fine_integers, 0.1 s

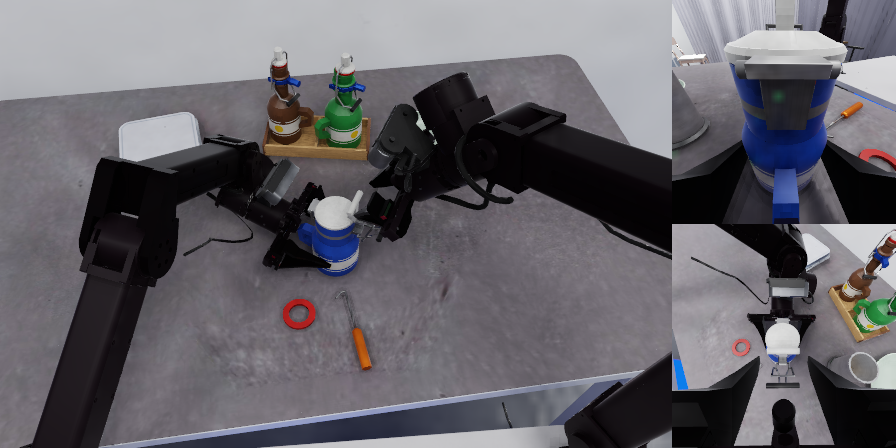R 329 -75 175, 33 58 -74, 88 -47 3, 59. L 356 -25 36, -45 -84 -29, -88 47 0, 74. Camera -117 14 717, 60 -6 -80, -10 -100 0
32938,-7541,17537,-22669,-13743,-8880,5903,35609,-2536,3615,10001,-16597,7344,7393

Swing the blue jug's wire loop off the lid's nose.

32942,-7523,17555,-22648,-13742,-8907,6021,35606,-2539,3615,10001,-16597,7343,3268
